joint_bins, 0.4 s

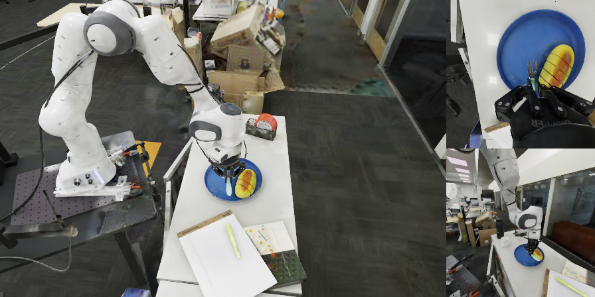R joints -19 26 -6 -131 6 157 83, 477 -225 58, 0 1 -100, 92 -40 0, 16. Camera 164 -906 928, 29 67 -68, 92 -39 0

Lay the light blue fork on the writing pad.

105 125 128 128 129 125 89 0
